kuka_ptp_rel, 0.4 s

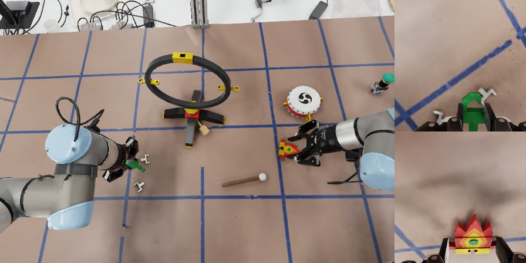R joints 63 -76 132 -136 -56 70, 462 -288 24, 11 56 -82, -98 19 0, 58. L joints -91 -90 -137 -33 85 -57, 408 213 74, 17 -7 -98, 81 -56 18, 28. Camera 188 -38 806, 40 6 -92, 0 -100 -7

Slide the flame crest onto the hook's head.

R: PTP_REL {A1 0.02, A2 0.06, A3 0.06, A4 -0.13, A5 0.00, A6 0.02}
L: PTP_REL {A1 -4.80, A2 -1.66, A3 -3.57, A4 20.25, A5 2.33, A6 -21.13}
L: GRIP(0.0)
